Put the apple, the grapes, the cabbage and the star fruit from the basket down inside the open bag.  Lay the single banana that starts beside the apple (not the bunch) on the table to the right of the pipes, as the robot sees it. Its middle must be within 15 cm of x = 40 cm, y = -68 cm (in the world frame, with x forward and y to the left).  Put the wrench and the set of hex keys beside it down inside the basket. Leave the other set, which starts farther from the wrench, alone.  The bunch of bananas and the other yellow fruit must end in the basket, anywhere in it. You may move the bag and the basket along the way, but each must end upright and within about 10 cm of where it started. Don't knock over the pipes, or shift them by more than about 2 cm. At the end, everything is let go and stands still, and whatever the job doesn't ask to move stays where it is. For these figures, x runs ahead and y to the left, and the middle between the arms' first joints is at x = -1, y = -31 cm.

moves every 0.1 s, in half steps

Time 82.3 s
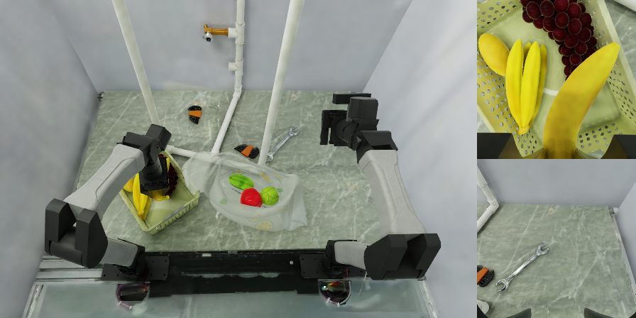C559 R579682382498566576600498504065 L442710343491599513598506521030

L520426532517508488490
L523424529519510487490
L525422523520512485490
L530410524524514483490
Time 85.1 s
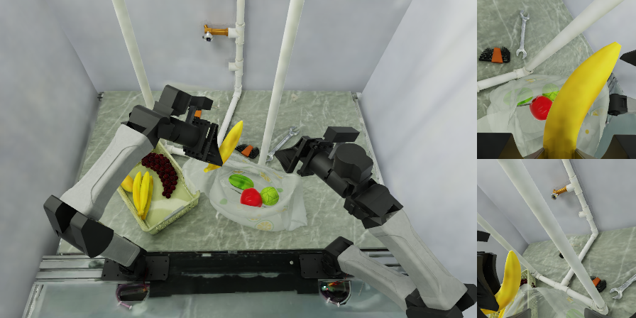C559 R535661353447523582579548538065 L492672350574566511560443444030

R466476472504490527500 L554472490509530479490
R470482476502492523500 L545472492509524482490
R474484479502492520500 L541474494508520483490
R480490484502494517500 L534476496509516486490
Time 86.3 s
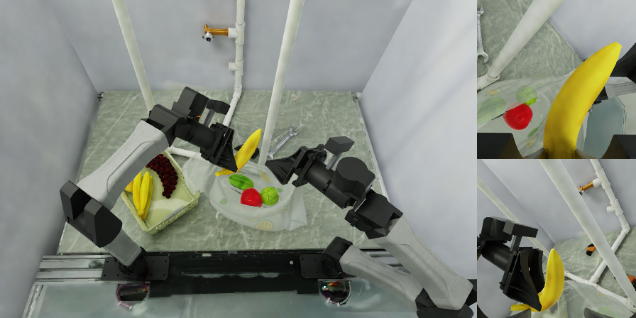C559 R527658345435514575567558547065 L502674347581558494541436435030

L512482504507502495490
L512478504508502496490
L511478506508502496490
L509478505508500496490
L509480505508500496490
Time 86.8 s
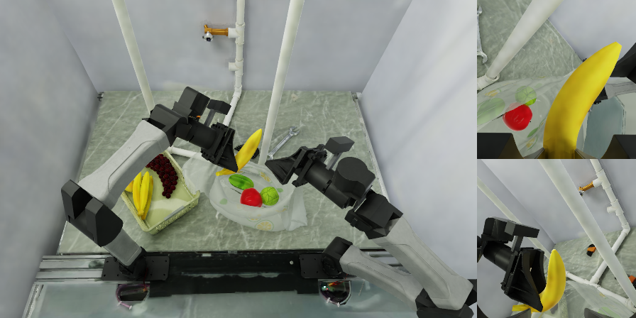C559 R527658345435513575566558547065 L502674347581558494541436435030

L510480503508500496490
L510480503508500496490
L509480502508500496490
L509480502505500497490
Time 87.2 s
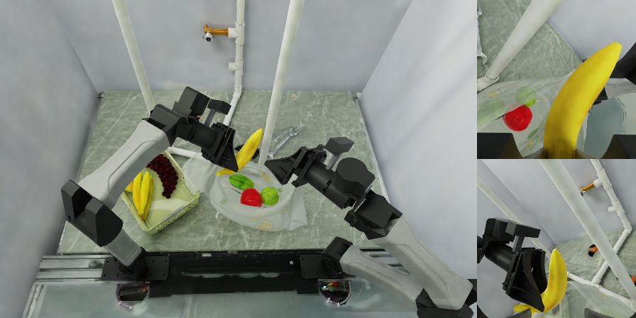C559 R527658345435512575565559548065 L502674347581558494540436435030

L507480503505500497490
L507480503505500497490
L507480503505500497490
L507480503507500498490
L507482503507500498490
L506484502505500497490
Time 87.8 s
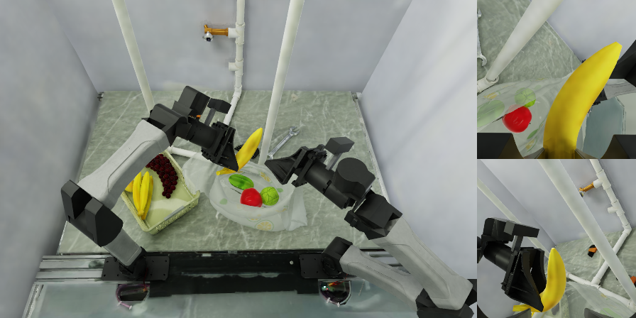C559 R527657345435512575566559547065 L503673347582557494540436434030

L506486502
L506486502
L506486502
L506486502
L506486502
L506488502
L504490501
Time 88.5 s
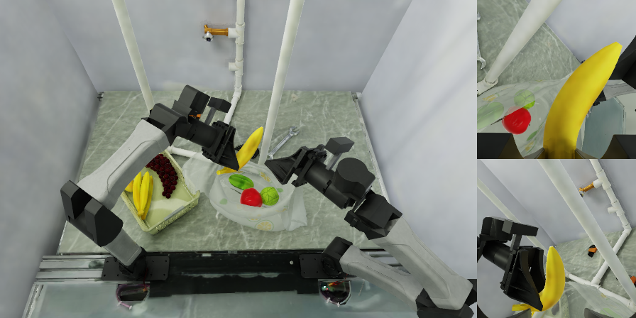C559 R527657345435512575566559547065 L503672347582557494539437433030

L503494500
hold
hold
R489492507507496508500
R479482514514490514500
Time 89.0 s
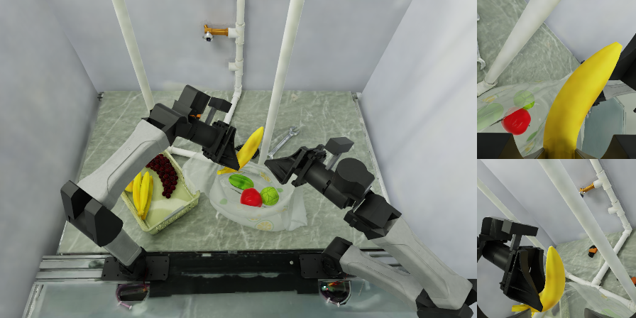C559 R526658345434511575565559548065 L503672347582556494539437433030

R465484536517490517500
R458482551519492518500
R463478545517494514500
R462484541511494509500
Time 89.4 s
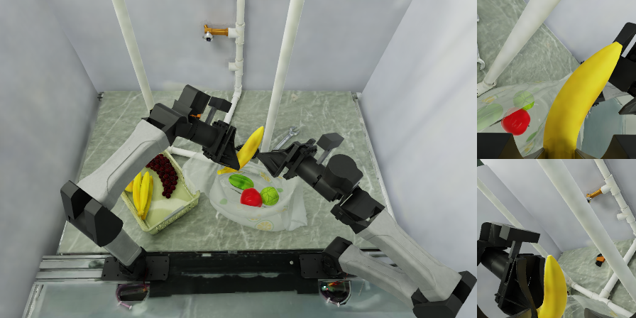C559 R521659352433504574561560552065 L504671347582556494539437433030

R465482534508494506500
R472480529508496506500
R474480525506496505500
R480478522506496505500
